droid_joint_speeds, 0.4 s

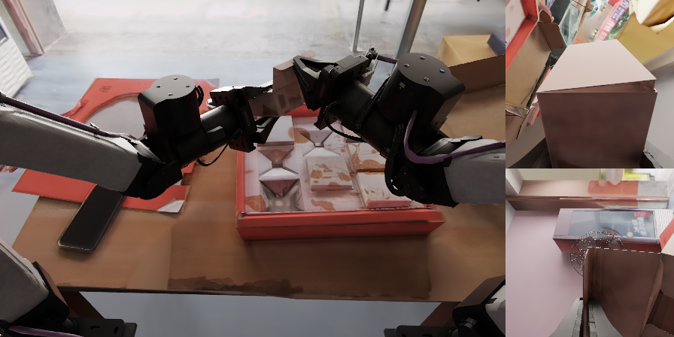R joints 36 71 32 47 -4 91, 315 -63 314, 75 64 15, 11 10 -99, 3. L joints -43 90 39 50 5 -118, 323 -19 241, 66 -75 -2, 36 29 88, 43. Camera -152 -14 579, 69 4 -73, 3 -100 -3

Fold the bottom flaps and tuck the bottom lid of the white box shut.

[0.00, 0.02, -0.02, 0.06, 0.00, -0.02, 0.92, 0.00, 0.00, 0.00, 0.00, 0.00, 0.00, 0.58]
